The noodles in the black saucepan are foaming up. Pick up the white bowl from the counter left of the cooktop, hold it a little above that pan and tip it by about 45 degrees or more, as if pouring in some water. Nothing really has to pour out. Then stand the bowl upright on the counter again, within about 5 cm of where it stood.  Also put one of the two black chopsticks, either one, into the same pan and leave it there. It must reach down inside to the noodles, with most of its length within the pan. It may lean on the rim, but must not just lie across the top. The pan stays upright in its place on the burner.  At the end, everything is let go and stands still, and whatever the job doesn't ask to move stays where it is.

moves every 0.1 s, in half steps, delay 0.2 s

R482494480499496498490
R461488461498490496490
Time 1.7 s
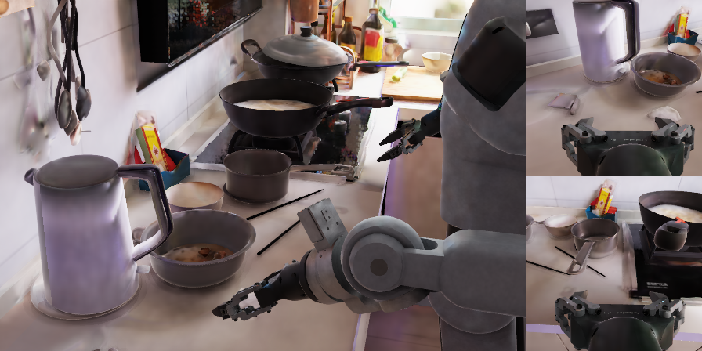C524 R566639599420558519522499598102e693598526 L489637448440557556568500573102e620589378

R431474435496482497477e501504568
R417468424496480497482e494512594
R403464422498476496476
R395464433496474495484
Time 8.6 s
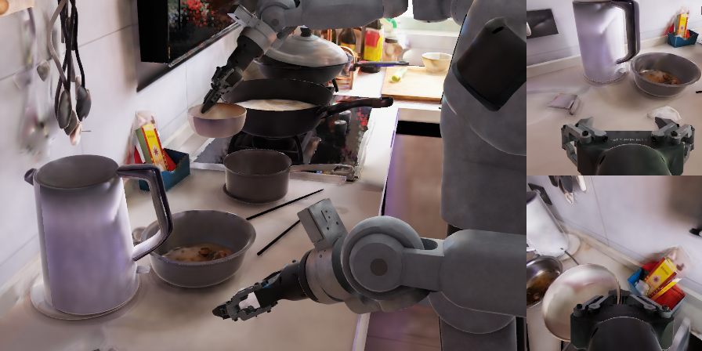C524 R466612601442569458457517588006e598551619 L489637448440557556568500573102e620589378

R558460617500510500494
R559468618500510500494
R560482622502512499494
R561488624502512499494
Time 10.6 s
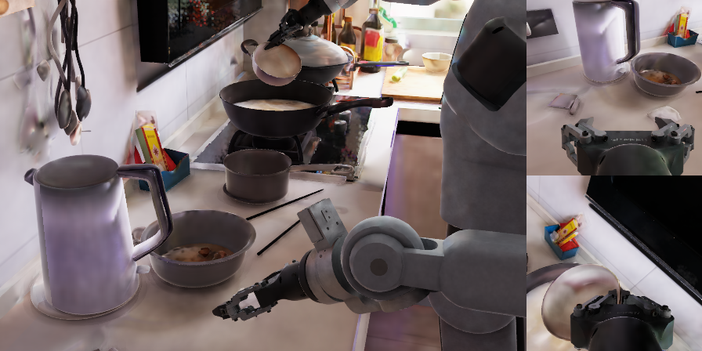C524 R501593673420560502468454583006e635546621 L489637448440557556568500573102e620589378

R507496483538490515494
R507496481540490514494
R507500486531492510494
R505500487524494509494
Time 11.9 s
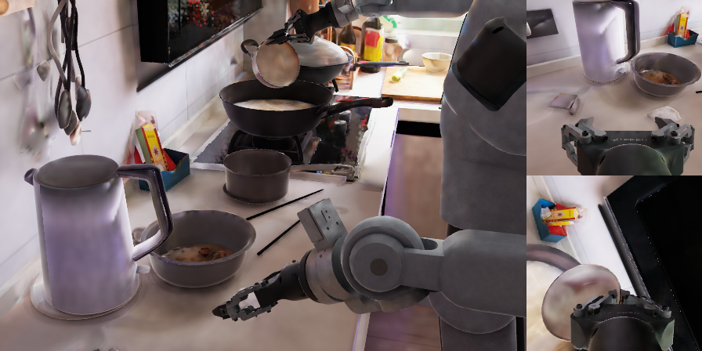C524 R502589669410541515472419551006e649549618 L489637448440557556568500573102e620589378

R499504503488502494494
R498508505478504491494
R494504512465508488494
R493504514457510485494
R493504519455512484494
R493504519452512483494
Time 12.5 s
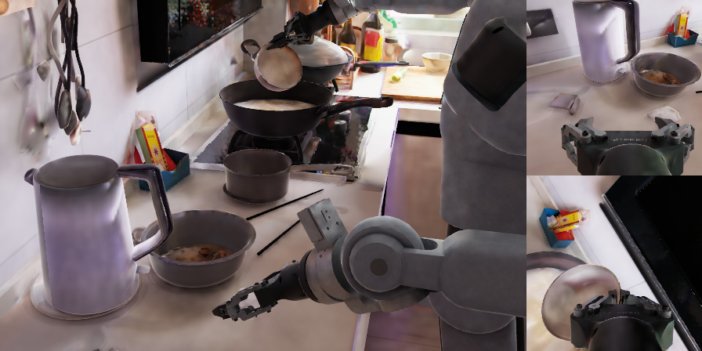C524 R502592669415551509467433567006e645548619 L489637448440557556568500573102e620589378

R495508518452512483494
R495510518454512482494
R498514514453512480494
R499516512451512481494e407508504
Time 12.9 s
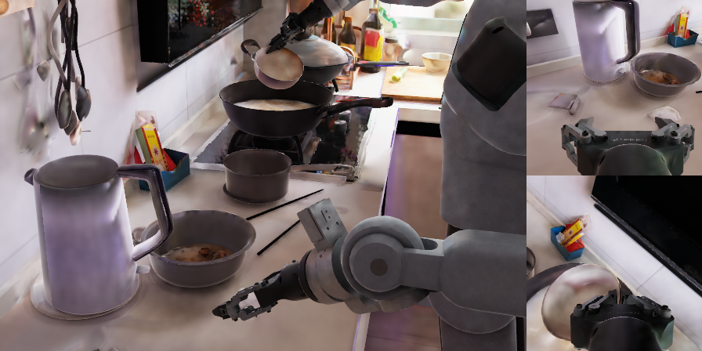C524 R502596671423564496466465587006e632547622 L489637448440557556568500573102e620589378

R500522509451514481494e397512498
R499524507451514481494
R472512460465506488494
R450504418480500492494
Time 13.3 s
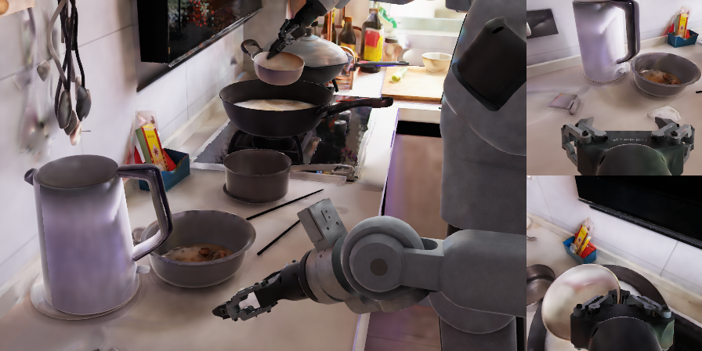C524 R503600671432570478471502596006e615547622 L489637448440557556568500573102e620589378

R437494377489490496494
R433486368496486500494
R436486366499486503494
R437486368499486503494
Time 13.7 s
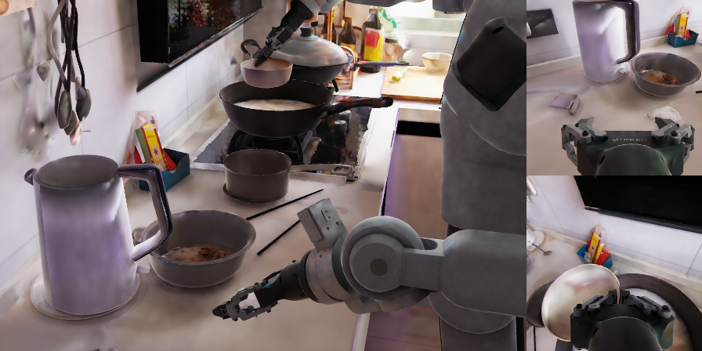C524 R493602656436570469472516595006e609548622 L489637448440557556568500573102e620589378

R438496366498486501494
R436504366498486501494
R437518364498486501494
R438530370498488501494
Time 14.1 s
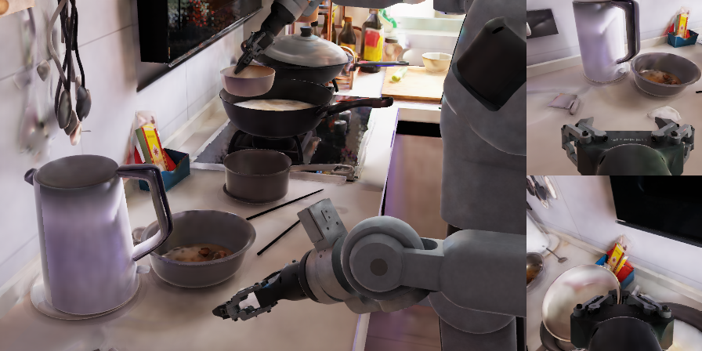C524 R481601632438570465466516593006e608549621 L489637448440557556568500573102e620589378

R442546375498488501494
R444554378498490501494
R448568385497492499494
R451576388497492499494
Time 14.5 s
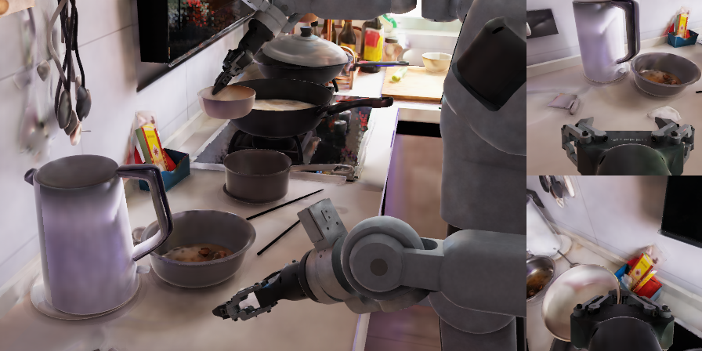C524 R469609609440570462460515590006e601553620 L489637448440557556568500573102e620589378

R454584394497492499494
R455584395496492500494
R458588407496492502494
R462592421498494501494e448534469
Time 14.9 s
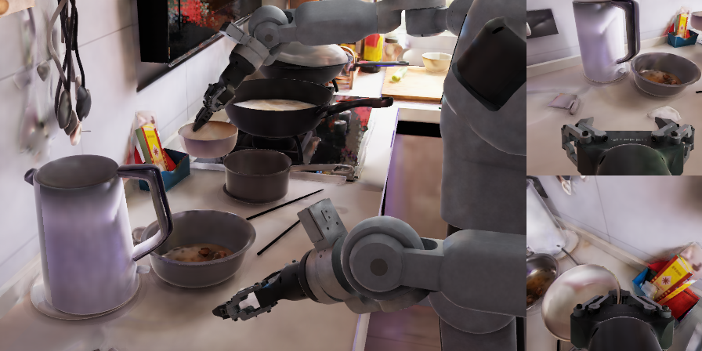C524 R459625589442570459456516589006e592561616 L489637448440557556568500573102e620589378

R476596449e458530473
R487596468
R495574489
R499550494
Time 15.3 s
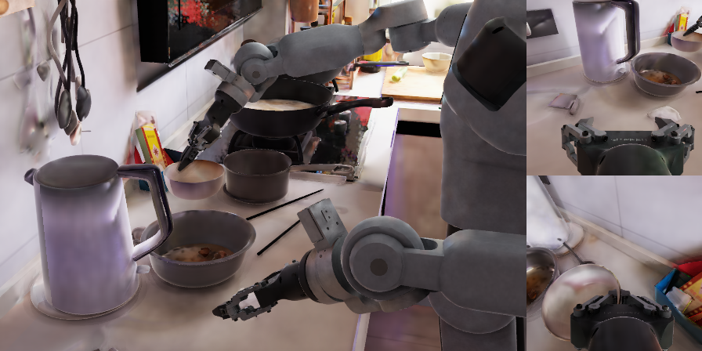C524 R452643576443569457453516587006e583568611 L489637448440557556568500573102e620589378

R498528496
R500524496
R499514494
R499504494
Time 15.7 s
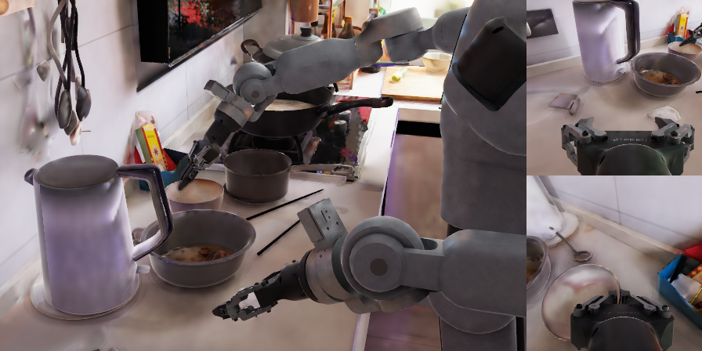C524 R452653576443570457454516587006e581573609 L489637448440557556568500573102e620589378

R499500494
R501500493
R501500493
R500500496
R500500496
hold
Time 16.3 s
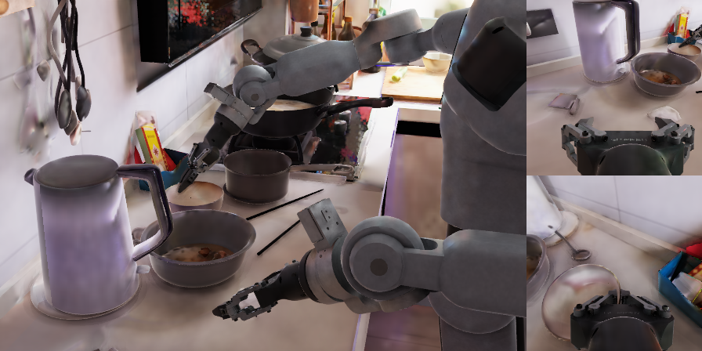C524 R452654575443570457454516587006e580573608 L489637448440557556568500573102e620589378

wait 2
R500500500500500500520
R500500500500500500520
R500500500500500500517
R500500500500500500505
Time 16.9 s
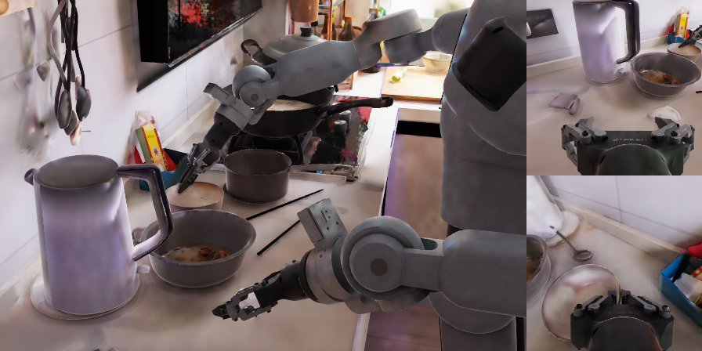C524 R452654575443570456453516587014e580573608 L489637448440557556568500573102e620589378

hold
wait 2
R506472508
R510444515
R540426510503492501500
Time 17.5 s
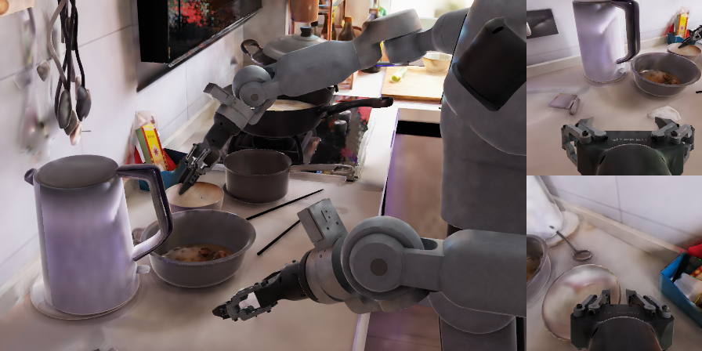C524 R452653575443570456453516587025e581572609 L489637448440557556568500573102e620589378

R571426495505484502500
R602446476510476502500
R617464462511472504500
R625480451510470502500
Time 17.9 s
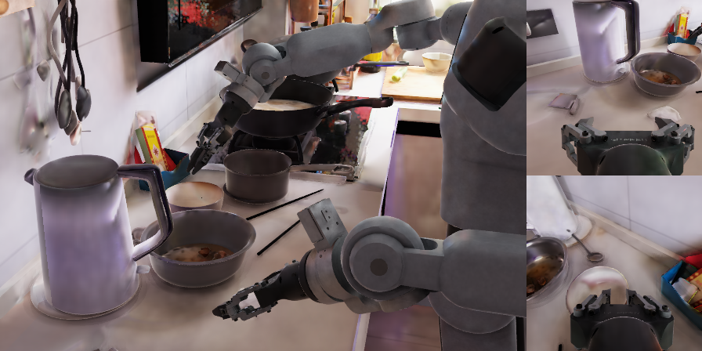C524 R462640575446570454447514584025e590566614 L489637448440557556568500573102e620589378

R628488452510472502500
R626502453510472502500
R626516453508474503500
R624532454507476501500
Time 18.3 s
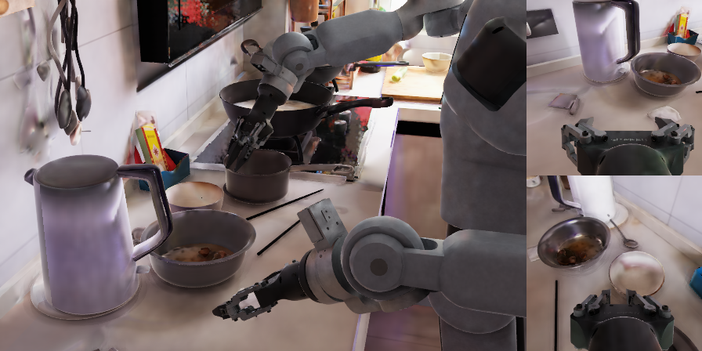C524 R486636567454573449431507572025e606560620 L489637448440557556568500573102e620589378

R623542455507476501500
R607558451507478501495
R591568450506482499495e540524496
R552566455504490498495e513534496
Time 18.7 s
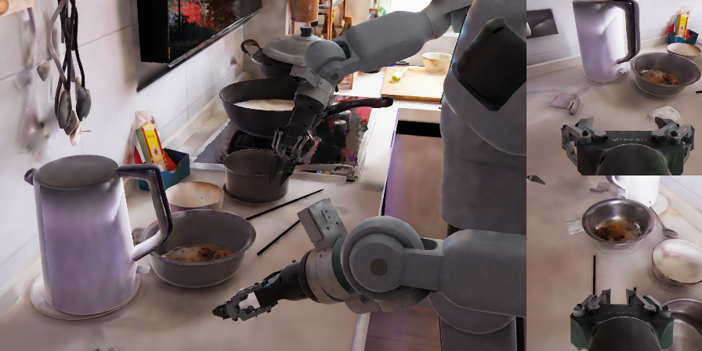C524 R509643559461575447420501560025e619559622 L489637448440557556568500573102e620589378

R517556465
R498530481
R500512496
R497504504
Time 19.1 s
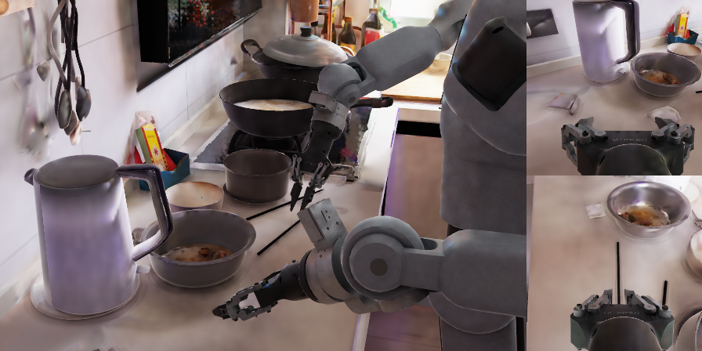C524 R518654551465577446416500554020e622564621 L489637448440557556568500573102e620589378

R499502503
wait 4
R497504499
R496508495500498500500
R495510494
R495512494
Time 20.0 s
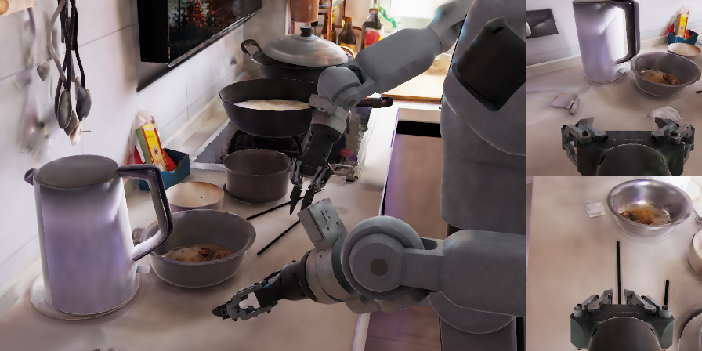C524 R517656551465577446416500554019e621564621 L489637448440557556568500573102e620589378

R495512494
R495510494
R493510494
R493510494
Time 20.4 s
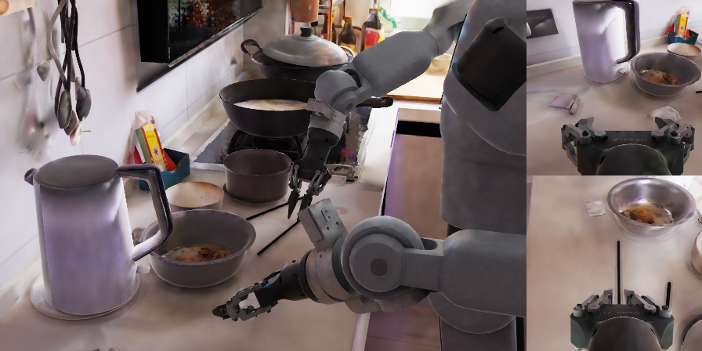C524 R516658549465577446416500554019e619566621 L489637448440557556568500573102e620589378

R495510494
R495512494
R496512495
R498512496
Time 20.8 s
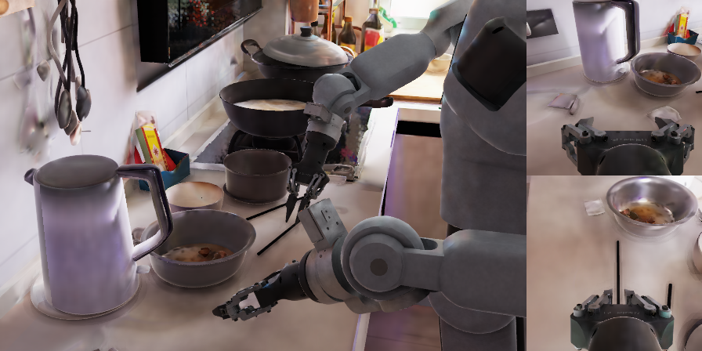C524 R515659548465577446416500554019e618567621 L489637448440557556568500573102e620589378

R499512498
R499514498
R497514499
R497512499
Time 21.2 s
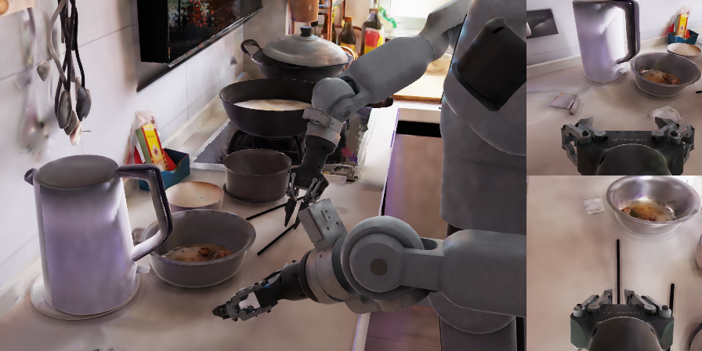C524 R515661548465577446416500554019e617568620 L489637448440557556568500573102e620589378

R499512498
R500500500
R500500500500500500500
hold
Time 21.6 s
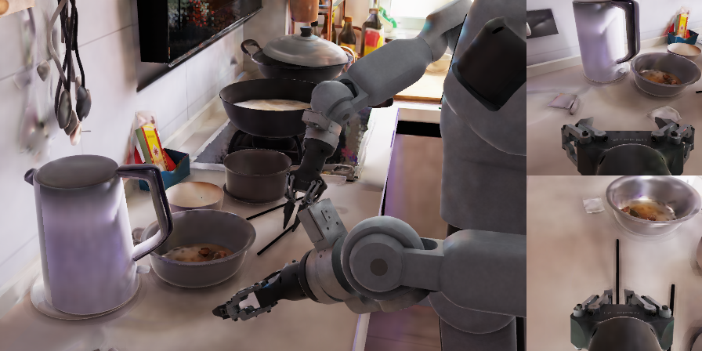C524 R514662547465576446416499554019e616568620 L489637448440557556568500573102e620589378

hold
hold
hold
R501502502500500500490
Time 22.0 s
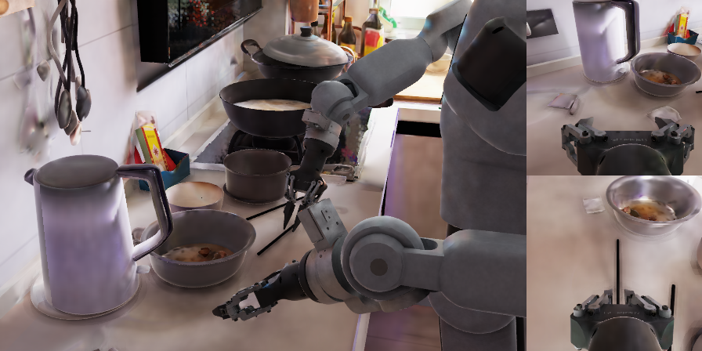C524 R514662547465576445416499553019e616568620 L489637448440557556568500573102e620589378

R500502500500500500490
R500502500500500500483
R500502500500500500488
R500502500500500500494
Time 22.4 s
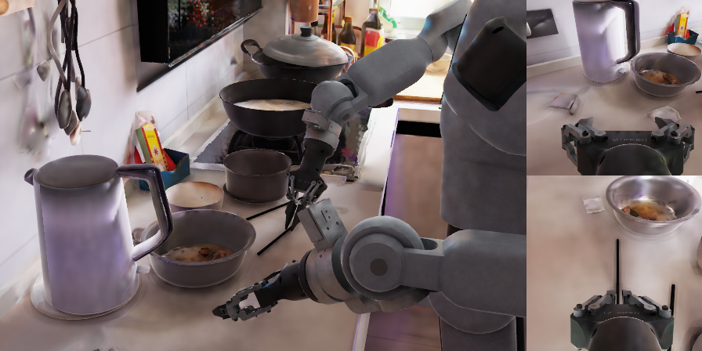C524 R514662547465576445416499554009e616568620 L489637448440557556568500573102e620589378

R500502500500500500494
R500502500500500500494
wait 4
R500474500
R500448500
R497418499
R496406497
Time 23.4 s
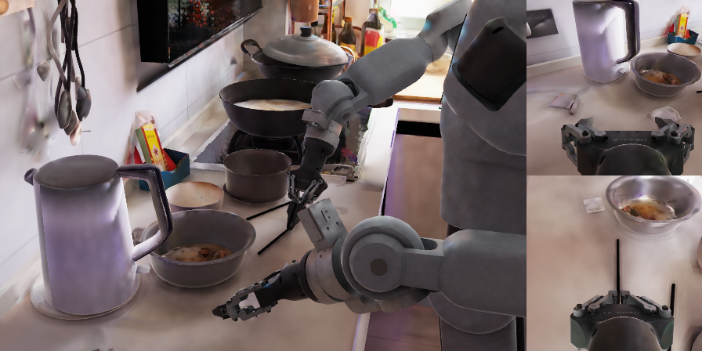C524 R515661547465577446416500554006e616567620 L489637448440557556568500573102e620589378

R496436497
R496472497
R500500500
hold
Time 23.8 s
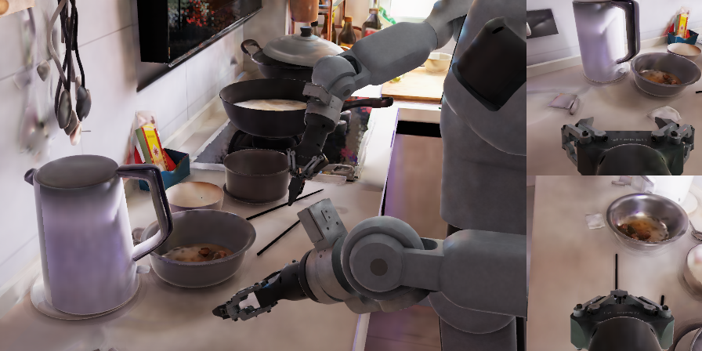C524 R514648547465576446416499554000e619563621 L489637448440557556568500573102e620589378

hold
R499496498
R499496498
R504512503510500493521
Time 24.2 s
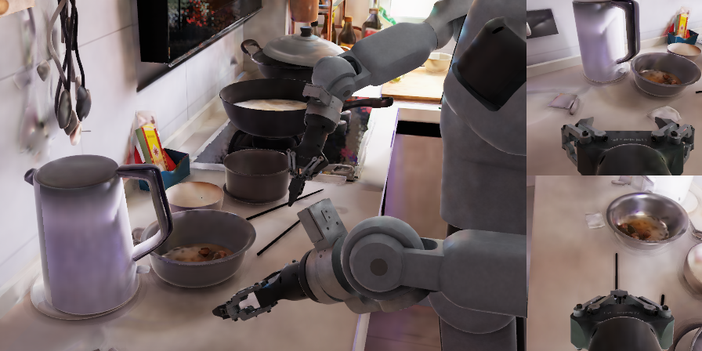C524 R514649547465576446416499554000e618563621 L489637448440557556568500573102e620589378

R508526507519500489521
R508530503521498488517
R508530503518498487505
R503516501510500493500
hold
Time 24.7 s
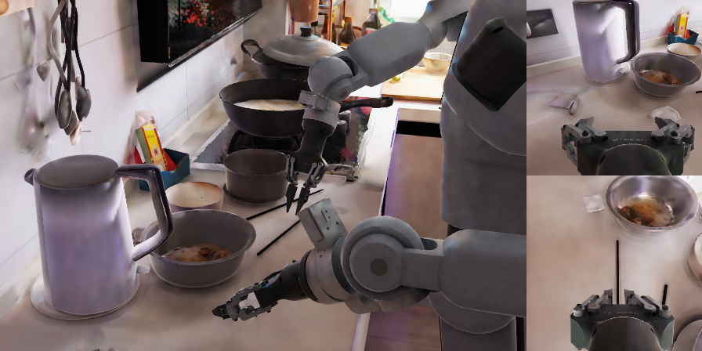C524 R516654549471585455416500554019e614563621 L489637448440557556568500573102e620589378

Re496490502
Re496490502
hold
hold
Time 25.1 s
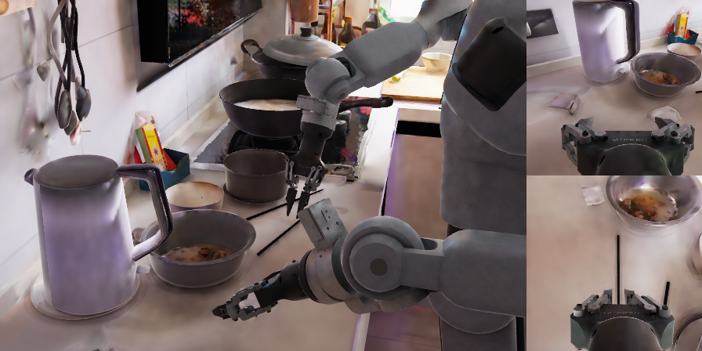C524 R516656549473587458416500554020e612562621 L489637448440557556568500573102e620589378

hold
R496502497
R495508494
R497512493
R497514495
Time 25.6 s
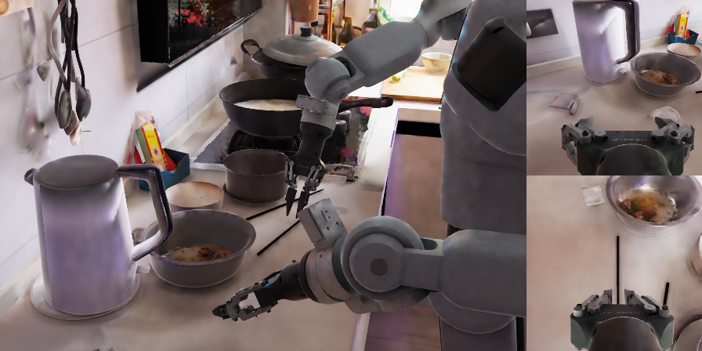C524 R516656549473587458416500554020e611562621 L489637448440557556568500573102e620589378

R498514496e482484500
R498514496e480480501
R497512499
R495512498
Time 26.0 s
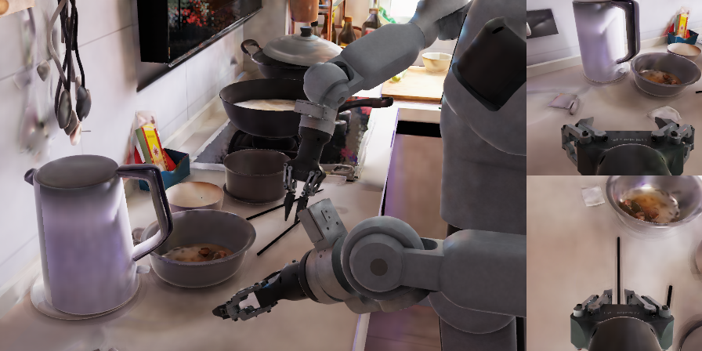C524 R515658547473586458416500554020e609562621 L489637448440557556568500573102e620589378

R495512498500498500500
R497514499
R499514498e484486499
R501514497e484482499
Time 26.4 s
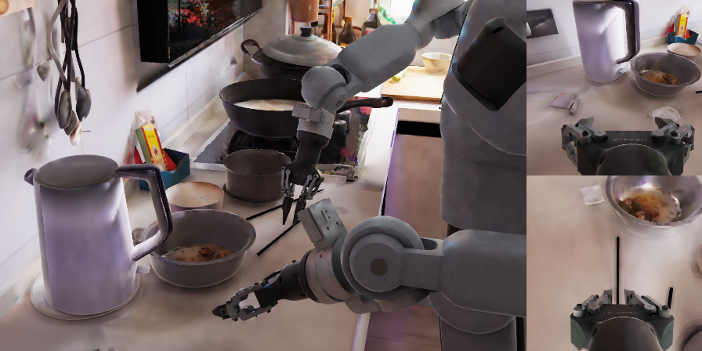C524 R514660547473586458415500553020e606561620 L489637448440557556568500573102e620589378

R499514503
R499514503
R498514501
R500514500
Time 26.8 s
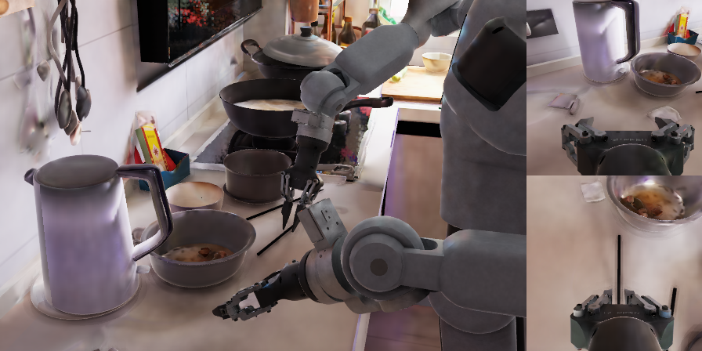C524 R514662546473586457415500553020e604559620 L489637448440557556568500573102e620589378

R502516504e487486500
R504522505e486484498
R500500500500500500500
R500500500
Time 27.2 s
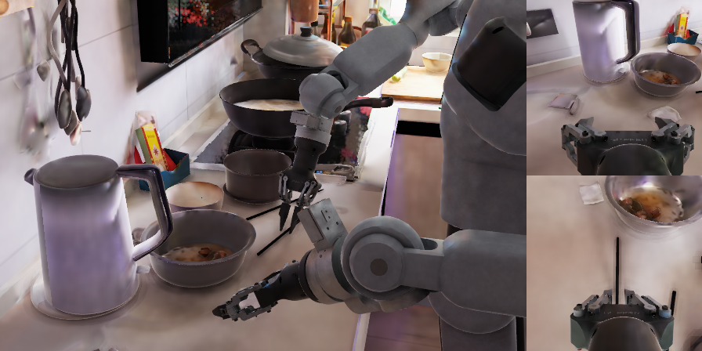C524 R512662545472586456415499553020e602559620 L489637448440557556568500573102e620589378

hold
hold
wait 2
R501502502500500500490
R501504502500500500490
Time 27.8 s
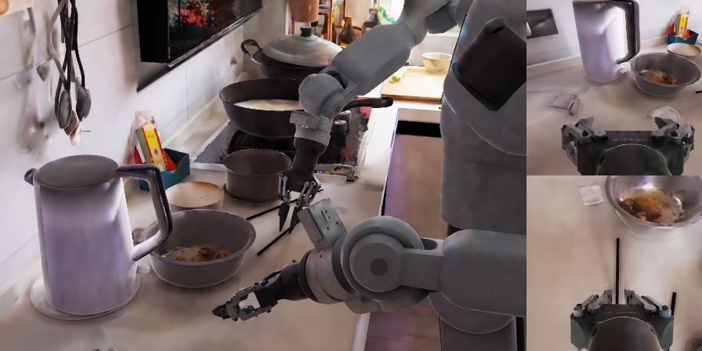C524 R512662544472585456415499553020e601557620 L489637448440557556568500573102e620589378

R501504502500500500482
R499502503500500500487
R500502500500500500494
R500502500500500500494
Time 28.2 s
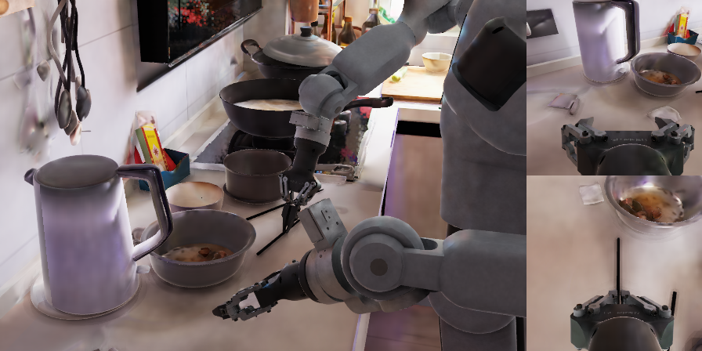C524 R512663545472585456415499553006e601557620 L489637448440557556568500573102e620589378

R500502500500500500494
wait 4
R500492500
R500484500
R500462500
R499442498
R496428497
R496424497e511456504
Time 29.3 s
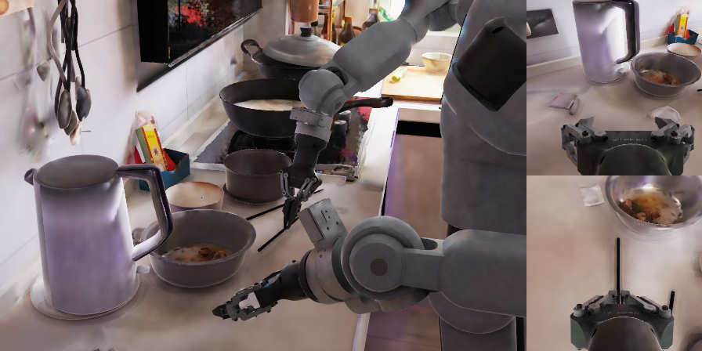C524 R513659545473586457415500553006e602555620 L489637448440557556568500573102e620589378

R496450497e505466502
R499480498
R505498497
R501496497
